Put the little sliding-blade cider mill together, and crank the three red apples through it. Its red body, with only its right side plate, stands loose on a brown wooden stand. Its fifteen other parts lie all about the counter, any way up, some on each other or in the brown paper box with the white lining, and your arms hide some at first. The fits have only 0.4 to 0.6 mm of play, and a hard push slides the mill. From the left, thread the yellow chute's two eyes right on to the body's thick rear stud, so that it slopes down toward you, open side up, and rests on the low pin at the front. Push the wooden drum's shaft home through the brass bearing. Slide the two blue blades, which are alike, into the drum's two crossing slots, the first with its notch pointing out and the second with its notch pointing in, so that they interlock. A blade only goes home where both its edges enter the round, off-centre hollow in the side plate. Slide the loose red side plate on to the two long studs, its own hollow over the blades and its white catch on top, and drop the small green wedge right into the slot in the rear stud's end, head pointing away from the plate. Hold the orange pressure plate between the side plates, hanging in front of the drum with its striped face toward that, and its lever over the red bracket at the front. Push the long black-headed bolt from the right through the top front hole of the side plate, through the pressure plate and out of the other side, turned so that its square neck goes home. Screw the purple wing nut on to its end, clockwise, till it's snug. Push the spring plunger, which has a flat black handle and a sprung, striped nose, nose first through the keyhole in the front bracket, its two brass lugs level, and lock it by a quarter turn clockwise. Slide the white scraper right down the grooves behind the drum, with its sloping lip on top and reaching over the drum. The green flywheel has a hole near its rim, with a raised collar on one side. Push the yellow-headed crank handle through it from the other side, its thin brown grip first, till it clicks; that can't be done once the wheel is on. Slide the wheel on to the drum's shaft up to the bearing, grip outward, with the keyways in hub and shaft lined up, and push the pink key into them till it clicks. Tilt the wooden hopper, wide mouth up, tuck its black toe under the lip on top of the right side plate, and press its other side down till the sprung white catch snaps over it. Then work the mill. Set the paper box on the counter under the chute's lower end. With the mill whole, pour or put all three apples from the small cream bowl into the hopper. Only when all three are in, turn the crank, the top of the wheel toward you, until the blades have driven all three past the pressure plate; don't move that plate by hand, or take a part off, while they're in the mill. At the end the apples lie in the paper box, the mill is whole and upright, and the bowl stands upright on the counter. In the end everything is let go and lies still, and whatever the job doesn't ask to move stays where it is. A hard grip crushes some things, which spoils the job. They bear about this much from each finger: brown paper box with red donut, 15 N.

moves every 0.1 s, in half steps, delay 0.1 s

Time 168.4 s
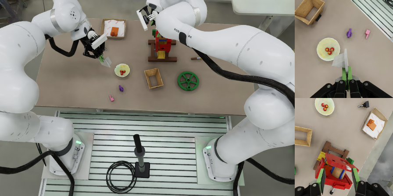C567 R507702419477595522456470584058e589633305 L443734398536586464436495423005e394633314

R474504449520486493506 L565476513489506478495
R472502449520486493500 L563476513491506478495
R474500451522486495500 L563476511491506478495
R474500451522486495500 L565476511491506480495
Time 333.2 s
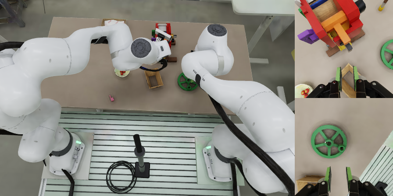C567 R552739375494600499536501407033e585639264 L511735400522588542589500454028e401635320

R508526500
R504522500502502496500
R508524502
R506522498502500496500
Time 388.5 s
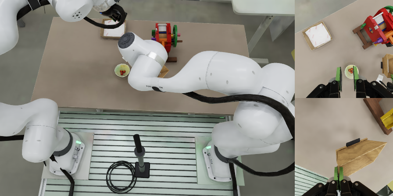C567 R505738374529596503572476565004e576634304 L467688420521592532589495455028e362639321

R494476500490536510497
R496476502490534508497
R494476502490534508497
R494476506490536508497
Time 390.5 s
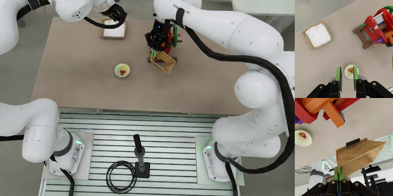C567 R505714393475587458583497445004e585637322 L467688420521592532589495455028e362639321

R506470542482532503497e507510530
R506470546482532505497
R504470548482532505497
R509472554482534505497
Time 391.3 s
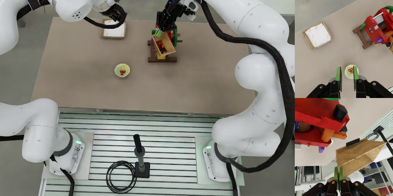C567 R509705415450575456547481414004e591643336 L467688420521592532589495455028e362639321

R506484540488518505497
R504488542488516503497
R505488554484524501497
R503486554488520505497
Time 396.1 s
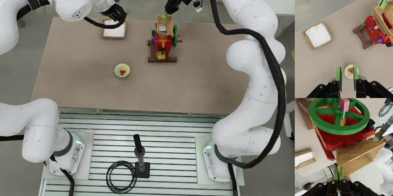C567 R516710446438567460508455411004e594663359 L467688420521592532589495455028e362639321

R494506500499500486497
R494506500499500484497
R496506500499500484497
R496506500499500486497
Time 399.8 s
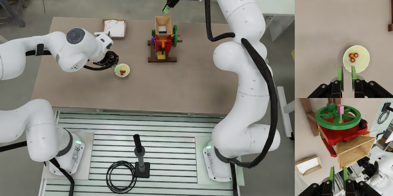C567 R520705450450577460500454411019e586674366 L453747397525595520597475498021e357640311

L498514498500496500500
L496514498500496498500
L496514496
L496512496500496498500
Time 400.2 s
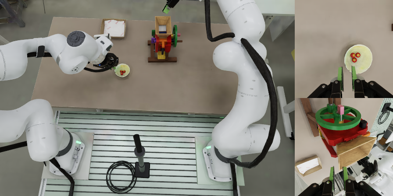C567 R520705450451577460500454411019e586674366 L453749396525595520597474500021e358639311

L498506500
hold
hold
hold
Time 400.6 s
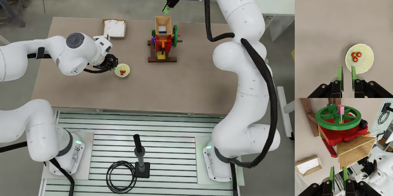C567 R520705450451577460500454411019e586674366 L452750396526594521596474501021e359639312

hold
L500510504
L502518506
L506532508
L510534508
L510530506
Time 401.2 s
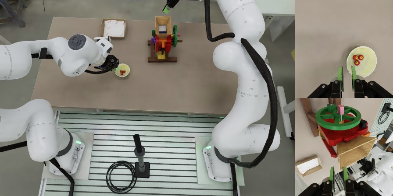C567 R520705450451577460500454411019e586674366 L453755397525594521597474502021e363638314

L506518504
L504514504
L504514506
L506516504
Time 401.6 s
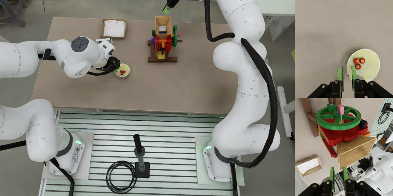C567 R520705450451577460500454411019e586674366 L454758398525594521597474502021e367637317

L506514504
L502510502
L502510504
L504510504
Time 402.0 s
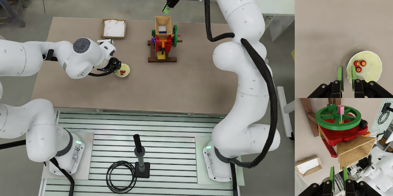C567 R520705450451577460500454411019e586674366 L455761399525594521597474502021e371636319

L504508502
hold
hold
hold
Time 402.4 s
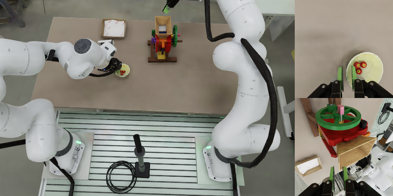C567 R520705450451577460500454411019e586674366 L455762399525594521597474502021e372636320

L500498500500502500479
L500498500500502500479
L500500498500500500482
L500500498500500500492
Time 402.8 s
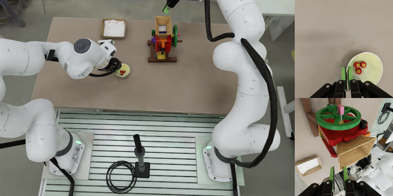C567 R520705450451577460500454411019e586674366 L455762399526594521596474501004e372636319

L498502498
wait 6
L498498498
L498492498
L498470498
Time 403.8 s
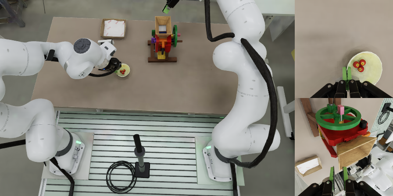C567 R520705450451577460500454411019e586674366 L455762399525594521597474501004e371636319

L502450502
L504438506
L502448506
L502472504
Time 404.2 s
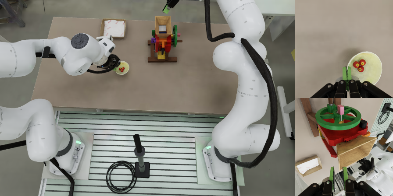C567 R520705450451577460500454411019e586674366 L455753398525595521597474501004e364637315

L502486504
L504494504
L504494506
L504494506
L504494506
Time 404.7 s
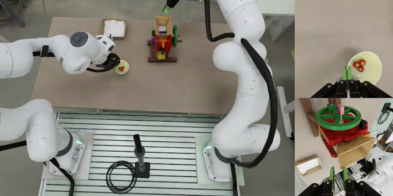C567 R520705450451577460500454411019e586674366 L455751398525595521597474501004e362638314

L502496504
L502498502
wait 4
R506496496 L506486502498498500497
R514490489500500498500 L512472503
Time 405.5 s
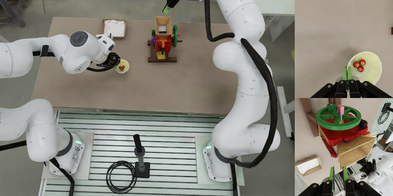C567 R520705450451577460500454411019e587672365 L455750399525594521596474502004e362638314

R531486483500502496500 L522450503496494498497
R543486480 L526438503494490498497
R543492482502500498500 L524440503494492500497
R543506488 L526440503494492500497
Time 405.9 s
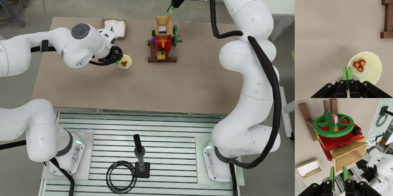C567 R528702446453579460498454411019e591666361 L460739401525595520596473507004e361638314

R542516490502496502500 L528440503494492498497
R550522492 L528436505494492498497
R544516494502498504500 L530436505494490498497
R532512495502496504500 L534438504494490498497
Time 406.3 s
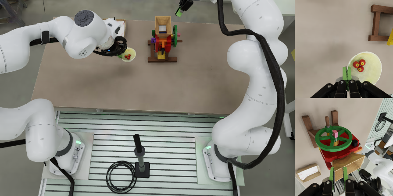C567 R536705445453579460501455411019e595661358 L466728402525595519595472514004e362638314

R524514493 L534440504494490500497e534488498
R514510497 L536440506492490500497e540486498
R506502498 L538440508492488500497
R496496498 L538442508492488498497
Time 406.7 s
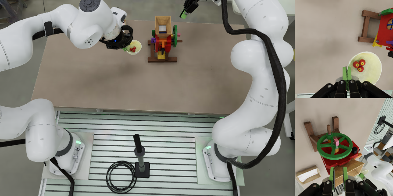C567 R541707444453578459503455411019e597659356 L473715404524595517593472523004e368636314

L540444508492488498497
L542446508490488498497
L547446510490488498497
L553452510490486498497
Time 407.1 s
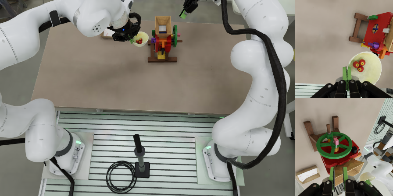C567 R541707444453578460503455411019e597659356 L482703406524596514590472533004e376635316

L555456511490484498497
L555460511490484498497
L561470513490482496497
L563480513488480497497
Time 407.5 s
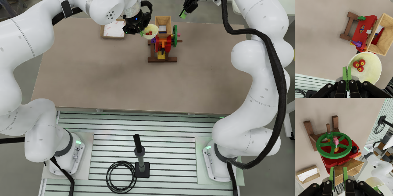C567 R541707444453578460503455411019e597659356 L494695408524596512585473546004e390634319

L565486515488482497497
L563496515488482499497
L555506511490484498497
L545514510490488498497
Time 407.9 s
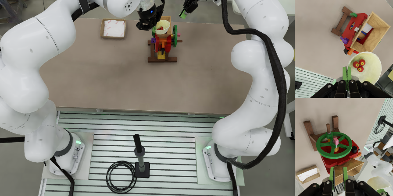C567 R541707444452578460502455411019e597659356 L508694412524597507576477561004e406636322

L536508508492490496497
L522500507494494496497
L516504503496494498497
L514506501496494498497
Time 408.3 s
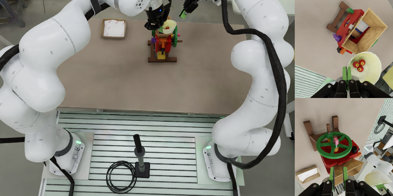C567 R541707444452578460502455411019e597659356 L514696413525597505572478566004e414638323

L516508503
L516506503498498498497
L512506503496496498497
L512506501
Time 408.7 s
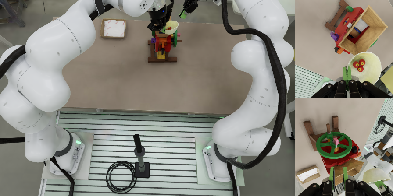C567 R541707444452578460502455411019e597659356 L517697414525597505570478568004e417639324

L512506501496498498497
L508502500
hold
hold
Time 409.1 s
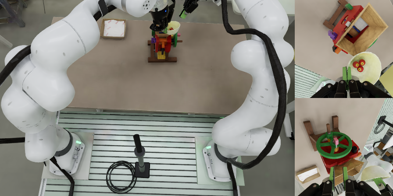C567 R541707444452578460502455411019e597659356 L519699414526597504568479570004e419640324

hold
hold
hold
hold
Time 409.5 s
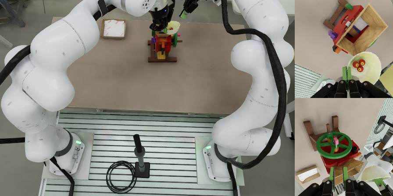C567 R541707444452578460502455411019e597659356 L519698414526597503568479570004e419640324

hold
L500504500496498496497
L500508502492496494497
L500514504483496487497
L500514506475496481497
L498510508469498477497
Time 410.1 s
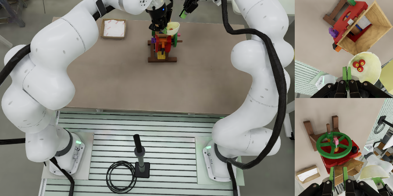C567 R541707444452578460502455411019e597659356 L519700414533594495565481574004e419641326

L498502508469500479497
L502494506467502480497
L502496508467502482497
L499498512467500482497
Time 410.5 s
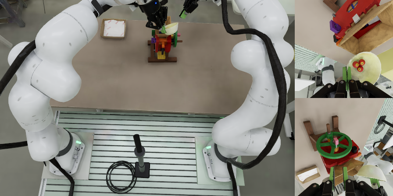C567 R541707444452578460502455411019e597659356 L518700415547584474562490578004e421643332

L498496510469500481497
L498496508473500483497
L498498510475500485497
L500496508477500487497
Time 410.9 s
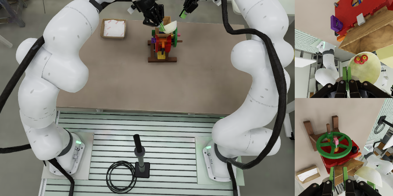C567 R541707444452578460502455411019e597659356 L517700417557570457561499579004e423648340

L500496508479500487497
L496496508479500489497
L498496508477502487497
L498498510477502487497
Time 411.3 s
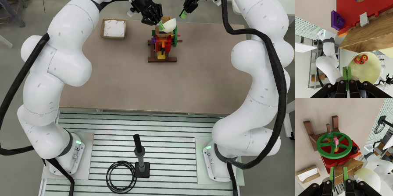C567 R541707444452578460502455411019e597659356 L516699418563556447562506579004e424652346

L499498512479500489497
L498496508479500489497
L496492506477500489497
L496498510477500489497
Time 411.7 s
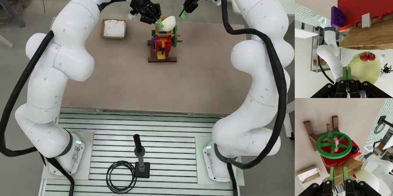C567 R541707444452578460502455411019e597659356 L515697420568539438563513577004e424658354

L496500510479500487497
L498498508479500487497
L496498508477500489497
L498500510482500491497
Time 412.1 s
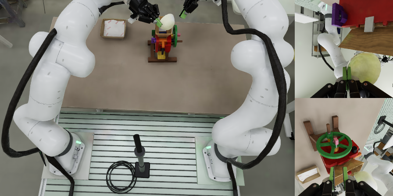C567 R541707444452578460502455411019e597659356 L514697422571524434564518575004e423662359

L500500508486500493497
L502500502492500498497
hold
hold
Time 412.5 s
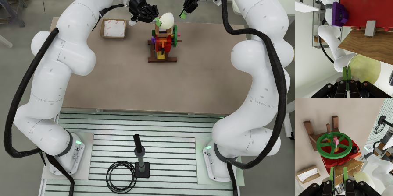C567 R541707444452578460502455411019e597659356 L514697423572515432565521573004e423665362

hold
hold
hold
hold
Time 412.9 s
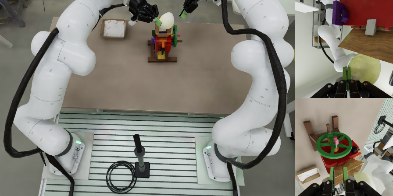C567 R541707444452578460502455411019e597659356 L514697423572515432565522573004e423665362

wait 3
L500498498506500502497
L502498498510500506497
R498496496504496500500 L506492492521500511497
R496494494508492498500 L507490488527500517497
R489488484518484493500 L499488486531500519497
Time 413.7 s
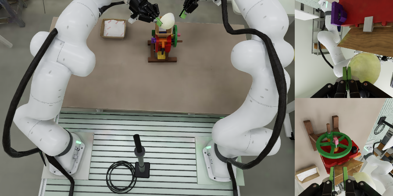C567 R540706443453579460504457410019e597658355 L515696422570527434564518575004e423662359

R485486479524476491500 L489488486533500518497
R485484475526476489500 L458496494531500519497
R487484479524478491500 L436496497527498519497
R493492486516486495500 L442498499519498511497
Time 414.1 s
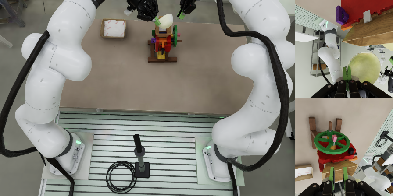C567 R537702439465588468519473406019e593650347 L508694421564553444561509578004e421653349

R493494488514486495500 L444502499516500509497
R493492488518482493500 L444510499519500511497
R489488484520482491500 L430506499523498513497
R487486481520484491500 L426504497523498513497
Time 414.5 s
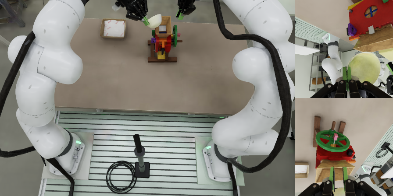C567 R535700436472593475530484406019e591645340 L495694421560565453560502580004e415646342

R491490484518484493500 L430514497521500513497
R491492484518482493500 L434520499521500513497
R489488484518482493500 L434520499521500513497
R489488484518484493500 L432520497521500513497
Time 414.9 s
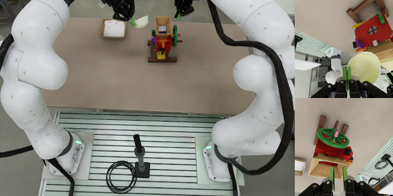C567 R533697433478596483540493408019e589641332 L482697422553576463560497580004e408640334

R491490484518484493500 L432524499521498513497
R496496490512490495500 L460518498512500507497
R494494490512490495500 L462518496512500507497
R492492490514486495500 L448526502517500511497
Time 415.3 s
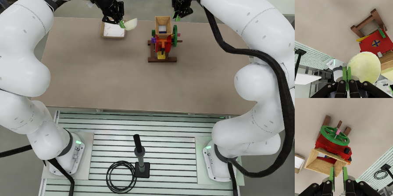C567 R531695430483598492549502413019e587637323 L470701422547584474560492580004e396635326

R489488484518482491500 L432532501523498513497
R491492488512490493500 L456516494514500505497
R494494492512490495500 L462522496512500507497
R494494492516486495500 L454534502515500511497
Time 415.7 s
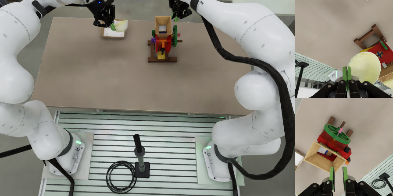C567 R529692427487599500557507418019e585635317 L459705422542589484560486579004e388634321

R489488482520482493500 L438540501521498513497
R491490484512490495500 L458520494512498505497
R494494492510490496500 L462524496512500507497e481498471
R494494496514486495500 L456534504515500511497e487498473
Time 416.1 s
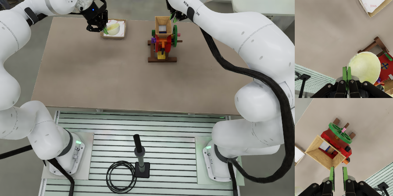C567 R527690424490599509565513425019e584634308 L449711422536593494560482578004e381634315

R487488485520484493500 L440546503519498513497
R491492484512490493500 L462526496512500505497
R494498492508492496500 L464526496512500507497
R496498502508490498500 L456536502515500511497
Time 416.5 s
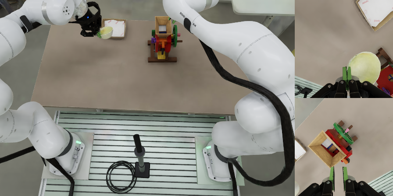C567 R526688422493598518573518434019e582633301 L439719423528596504562479576004e377634310

R494494494510490496500 L442550501519498511497
R496494490506494496500 L464528498512500505497
R496500498 L468528497512500505497
R500504506 L460536502512500509497
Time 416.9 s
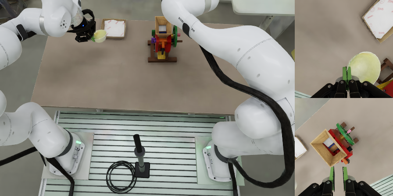C567 R525687421493597522576519438019e582633298 L430726424522597514563475573004e374634305

R500502504 L444554501517498511497
L464532498512500505497
L470528499512500505497
L460538502512500509497
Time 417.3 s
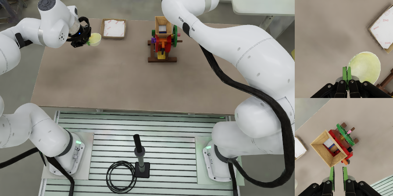C567 R525687421493597522576519438019e582633299 L422734424517596522564472571004e373634303

L446554501517498511497
L468536499510498506497
L472532501510498506497
L464540504512500509497
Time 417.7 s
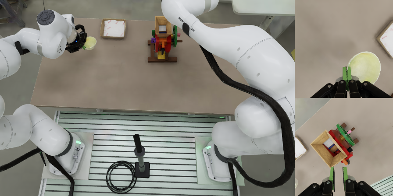C567 R525687421494597522576519438019e582633299 L414742424512595530565470570004e373634302

L454556502514498509497
L476536499508500506497
L488526503506500504497
L490528502
